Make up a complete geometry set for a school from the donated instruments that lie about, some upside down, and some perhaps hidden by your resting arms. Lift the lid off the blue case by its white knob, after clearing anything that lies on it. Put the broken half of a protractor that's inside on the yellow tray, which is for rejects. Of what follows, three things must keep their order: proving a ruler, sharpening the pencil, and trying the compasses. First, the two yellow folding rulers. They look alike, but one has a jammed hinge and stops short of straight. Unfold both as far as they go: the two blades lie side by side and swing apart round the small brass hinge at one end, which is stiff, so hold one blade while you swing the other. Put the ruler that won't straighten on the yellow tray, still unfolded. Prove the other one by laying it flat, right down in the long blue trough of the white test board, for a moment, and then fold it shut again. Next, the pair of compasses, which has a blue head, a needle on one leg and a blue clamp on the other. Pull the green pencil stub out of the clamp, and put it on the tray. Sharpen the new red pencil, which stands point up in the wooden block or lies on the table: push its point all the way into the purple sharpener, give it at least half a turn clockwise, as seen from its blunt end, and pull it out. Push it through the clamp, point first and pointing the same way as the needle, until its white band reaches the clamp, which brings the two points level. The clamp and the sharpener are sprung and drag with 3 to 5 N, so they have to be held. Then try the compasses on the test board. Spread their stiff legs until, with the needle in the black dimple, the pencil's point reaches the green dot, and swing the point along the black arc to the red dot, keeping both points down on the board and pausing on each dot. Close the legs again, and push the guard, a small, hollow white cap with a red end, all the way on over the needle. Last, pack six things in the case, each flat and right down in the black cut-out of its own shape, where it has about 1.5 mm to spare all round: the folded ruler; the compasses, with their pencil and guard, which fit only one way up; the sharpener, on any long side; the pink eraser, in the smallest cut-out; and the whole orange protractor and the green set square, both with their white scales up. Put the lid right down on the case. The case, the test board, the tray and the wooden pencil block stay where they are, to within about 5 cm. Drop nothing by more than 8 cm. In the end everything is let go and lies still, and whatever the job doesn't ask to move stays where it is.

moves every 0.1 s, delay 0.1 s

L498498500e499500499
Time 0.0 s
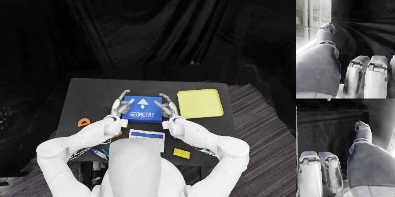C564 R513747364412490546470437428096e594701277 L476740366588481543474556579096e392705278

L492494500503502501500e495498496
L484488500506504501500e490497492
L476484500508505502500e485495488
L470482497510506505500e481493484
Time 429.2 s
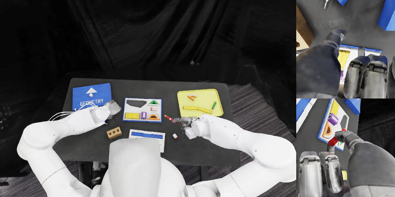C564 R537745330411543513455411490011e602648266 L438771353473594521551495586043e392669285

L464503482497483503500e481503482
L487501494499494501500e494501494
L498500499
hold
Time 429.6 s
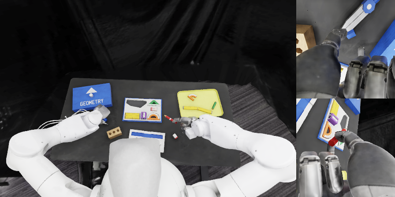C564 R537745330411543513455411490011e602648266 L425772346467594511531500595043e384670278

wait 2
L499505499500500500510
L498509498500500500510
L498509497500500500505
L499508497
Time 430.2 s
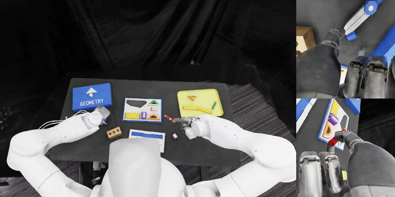C564 R537745330411543513455411490011e602648266 L425775346467594511530500595052e384671278

L498507498
L498506498
L499506498
L499504499
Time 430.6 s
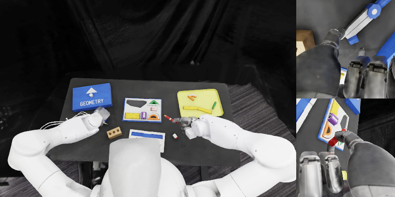C564 R537745330411543513455411490011e602648266 L424778344467594511530500595052e384672279

L500503500
L500504500
L500505500
L500504500
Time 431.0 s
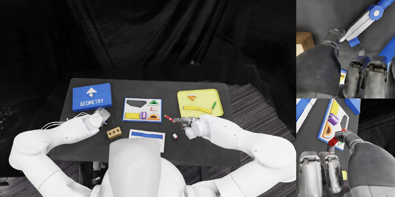C564 R537745330411543513455411490011e602648266 L424779344467594510530500595052e385673279

L500503500
L500503500
L500503500
L500503501
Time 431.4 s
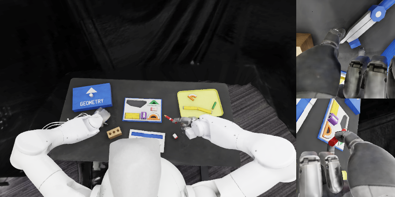C564 R537745330411543513455411490011e602648266 L424781344467594510530500595052e385674280

L500503501
L500503500
L500503500
L500503500500500500490
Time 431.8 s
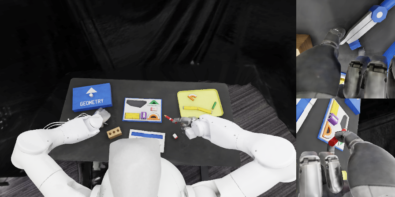C564 R537745330411543513455411490011e602648266 L424782344467594510530500595052e386675280

L501502500500500500490
L501502500
L501503501
L501502501
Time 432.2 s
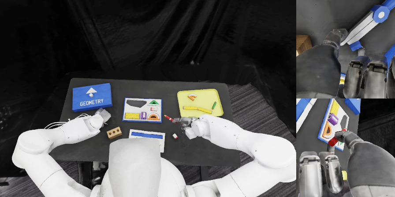C564 R537745330411543513455411490011e602648266 L424783344467594510530500595044e386675281

L500501500500500500487e498504498
L500500500500500500487e497504497
hold
hold
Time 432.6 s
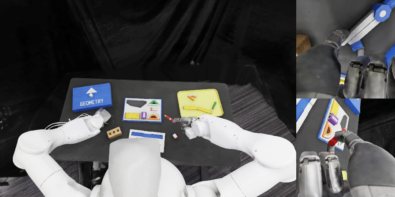C564 R537745330411543513455411490011e603648266 L425784344467594511530500595037e386676280

hold
L500500500500500500507
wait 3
R495497501504498507491 L500494500
R490495501508495513491 L500488500
R493498500506496510491 L501486500499500499500
R496499500504498506491 L502487499499501497500
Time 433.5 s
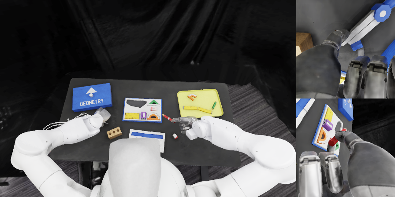C564 R534743330406532512467407482011e604652265 L425780344467594510531501595036e384675279

R497499500503498505491 L502486500499501497500
R497499500503497505491 L502486500499500497500
R496499500504498505491 L502486499499500497500
R497499500503499504491 L501488499499500498500
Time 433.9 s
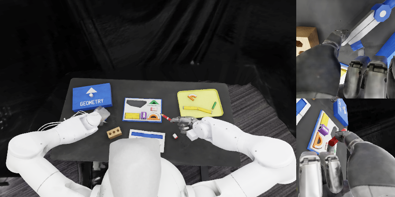C564 R533742330403523510475406476011e605654266 L426775344472595509532501595036e382672276

R496498500503497505491 L503489499497500495500
R493498500505496507491 L506488498496501492500
R493498500505497508491 L506487498496501492500
R494498500504498507491 L505489498496501493500
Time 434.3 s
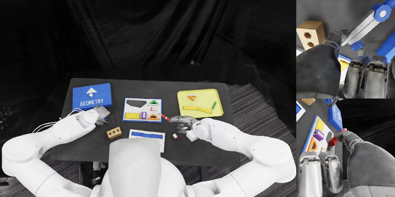C564 R530741330401513507486406469011e605657267 L428770343480598504533503594036e380670273

R493499500504497507491 L504490499497501493500
R492499500505496507491 L505488498497501492500
R492498500505497507491 L506488498496501491500
R493498500504498507491 L506490499496501492500
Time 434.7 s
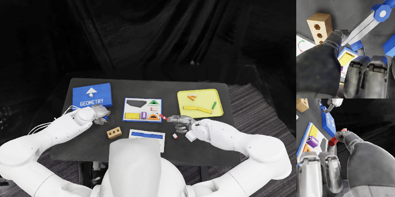C564 R527740330400501503498407463011e605661269 L430765341492600499535504594036e378670271

R492499500504497507491 L506489498497501493500
R491498500505496507491 L506488498496501492500
R490498500505497507491 L506488498496501492500
R491499500504497507491 L506489498497501493500
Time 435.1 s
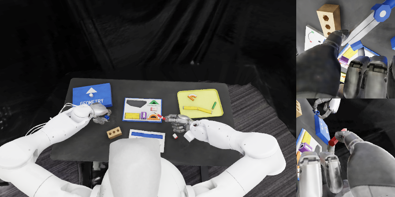C564 R524739330401490498510411456011e603665273 L433760340504600493537505593036e377669269

R491499500504497507491 L506489498496501493500
R490498500504497507491 L507489498496501492500
R490498500504497507491 L507489498496501492500
R490499500505497507491e499517503 L507489498496500493500
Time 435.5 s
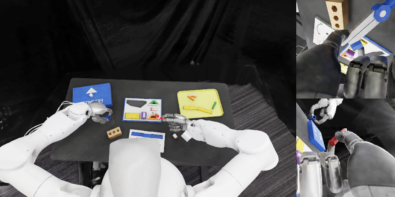C564 R520738331402479493522415452011e600670277 L436756339516598487540506592036e376669268

R490499500505497507491e500520501 L508489497496500493500
R491498500504497507491 L508489497497501492500
R490498500504497507491 L507490498497501492500
R490499500504497507491 L508490498496501493500
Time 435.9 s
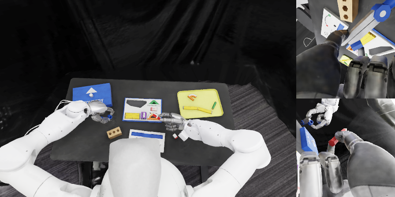C564 R515737331406469487533422447011e599677279 L439751338527595481542506591036e376670268

R494500500503498504491e502517495 L505494499498501496500
R493499500503498504491e504520493 L505493499498501496500
R492499501504498506491 L507490498496501493500
R489498500504497507491 L508490497496501492500
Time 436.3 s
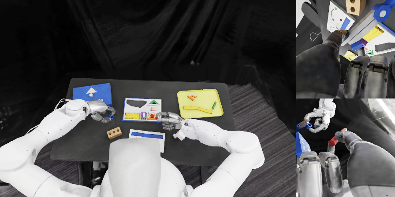C564 R512736331409462482541428444011e598683279 L442747337535591477544506590036e376670268

R488498500504497506491 L509490497496501493500
R492499500503498504491e499518495 L506493499498500496500
R492499500503498505491e500522493 L505493499498500495500
R491500500503498506491 L507491498497501493500
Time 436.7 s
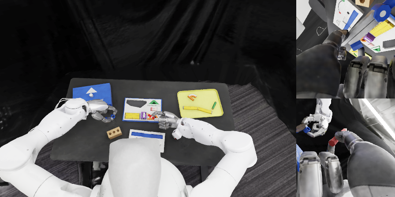C564 R508735331414455476550435442011e595690281 L445744336543586472545506589036e377670268

R488499500504497506491 L509490497496501493500
R487498500505497507491 L509490497496501493500
R491499500503498505491e495519496 L506493499498501495500
R491499500502498504491e496522493 L506493499498501495500e499507499
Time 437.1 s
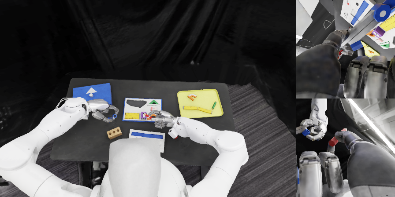C564 R503734331419449470558444441011e590696282 L449740335551580467547506588036e377671269

R490499500503498506491 L508491497496501494500e499509499
R487498500504497507491 L508491497496501493500
R486498500504497506491 L509490498497501493500
R490499500503498504491 L507493498497500495500
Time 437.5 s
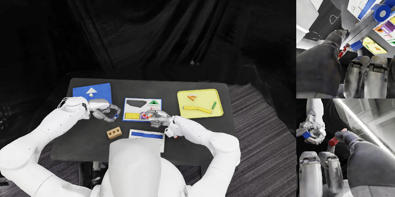C564 R498733331425444465564452440011e586705281 L452736334558573463549505587036e377674269

R491499500503498505491e489522494 L506493498497500495500
R489499500504497506491e484526493 L508491498497501494500
R487500500504497506491 L509490498497501493500
R487498501504498507491 L509491497496501493500
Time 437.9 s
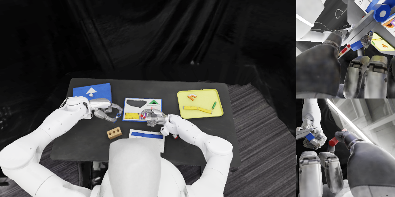C564 R494733332432440459570461440011e581713280 L456732333564566459551504586036e377676270

R490498500503498506491 L507494497497501495500
R495500499 L507494498497501495500
L508492498496501494500
Re499510491 L509492497496501493500
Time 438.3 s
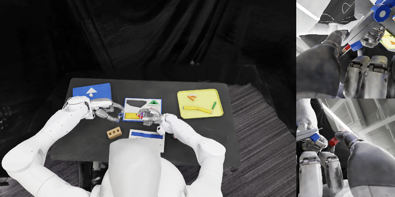C564 R490732332437437455574468441011e575719278 L459728332568557455553504585036e377684268

Re498513488 L510492497497500493500
L508494497497500495500e502507500
L509492498497501495500
L510492498497501494500
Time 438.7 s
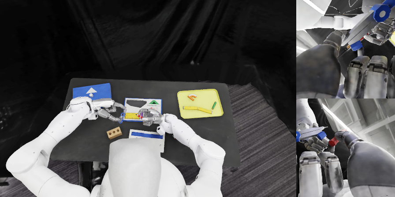C564 R490732331437437455574468441011e574722276 L463725331573549452554503584036e378690268

Re496513488 L510491498497501494500
Re495514487 L510491497496501494500
L510491497497501494500
L510492497497501494500
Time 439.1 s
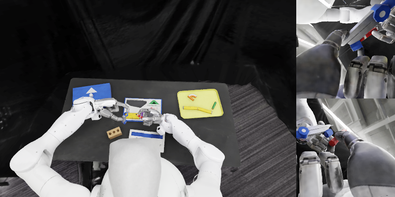C564 R490732331437437455574468441011e573725274 L467721330576539449555502583036e379693269

L510492497497501494500
L509492498497501494500
Re495510491 L508493498497501495500
Re495510491 L507494498498500496500
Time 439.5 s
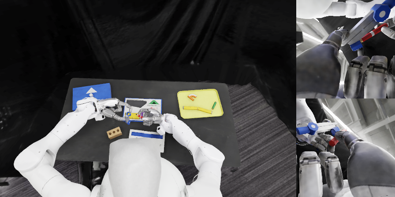C564 R490732332437437455574468441011e573725273 L471717329579530446556500583036e381696270

L506494498498500496500
L505496499498500497500e504512498
L505496499499500497500e504514498
L505498499498501497500
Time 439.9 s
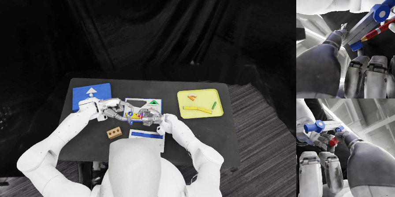C564 R490732332437437455574468441011e572727272 L474715329580524445557499582036e382699269

L505497499498501497500
Re497506494 L504496499
Re497506494 L504496500499500498500
L504497500e504512497
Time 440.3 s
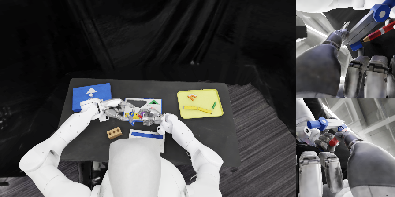C564 R490732332437437455574468441011e571728270 L476714328580520444558499582036e383701270

L503498500499500498500e504514496
L503499499
L503497499499500498500
L502497500
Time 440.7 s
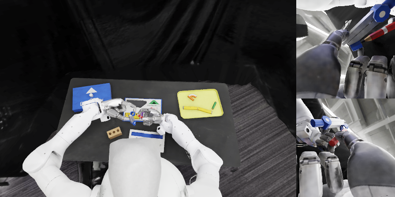C564 R490732332437437455574468441011e571728270 L477713328581517443558498582037e384705269

L502498500499500499500
L503498500499500498500e505512497
L503498500e506515496
L503499499499500499500
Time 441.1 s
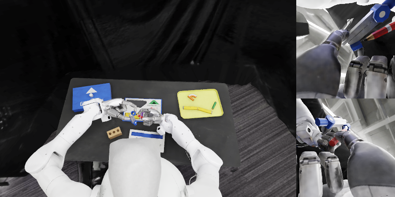C564 R490732332437437455574468441011e571729270 L478712328581515443558498582037e385707269

L503498499
L502498500499500498500
L502498500e505510498
Re498504496 L502498500e505511497
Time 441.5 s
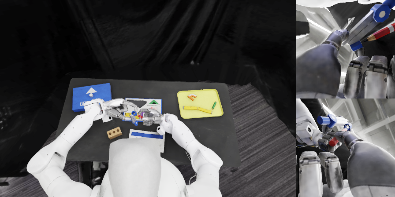C564 R490732332437437455574468441011e571729270 L479711327581512443558497581037e386709268

Re498504496
hold
hold
hold
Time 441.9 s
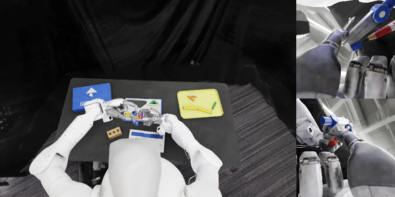C564 R490732331437437455574468441011e570729269 L479711327581512443558497582037e387712267

hold
hold
hold
R499498499502503501491
